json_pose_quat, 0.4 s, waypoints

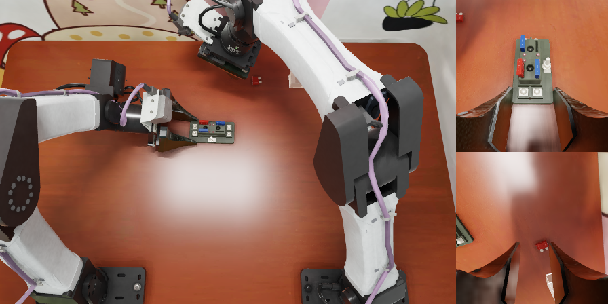R 437 -22 67, 14 31 -94, 95 -32 4, 34. L 314 70 18, -2 -97 -24, -100 1 2, 48. Camera 103 -9 675, 24 0 -97, 1 -100 0
{"right": {"position": [0.437, -0.022, 0.067], "rotation": [0.085, -0.800, -0.575, -0.149], "gripper": 0.034}, "left": {"position": [0.314, 0.070, 0.018], "rotation": [0.444, 0.557, -0.556, 0.428], "gripper": 0.048}}

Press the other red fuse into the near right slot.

{"right": {"position": [0.435, -0.052, 0.056], "rotation": [0.007, -0.727, -0.686, 0.004]}, "left": {"position": [0.312, 0.069, 0.018], "rotation": [0.441, 0.557, -0.560, 0.425], "gripper": 0.038}}
